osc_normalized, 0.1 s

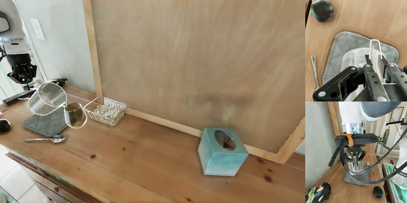R 373 194 165, -8 7 -99, 91 40 -4, 18. Camera 75 -563 524, 75 33 -57, 44 -90 5

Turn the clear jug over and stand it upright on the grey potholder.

[-0.029, 0.010, -0.035, -0.096, -0.051, 0.038, 1.00]
